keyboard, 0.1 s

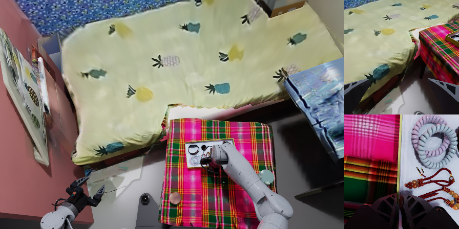R 201 1330 328, -13 99 -1, -8 0 100, 2. L -363 1107 197, 33 59 74, 91 2 -42, 79. Camera 1357, -1 90 44, 100 1 0

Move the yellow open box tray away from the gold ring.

R> f2 x2
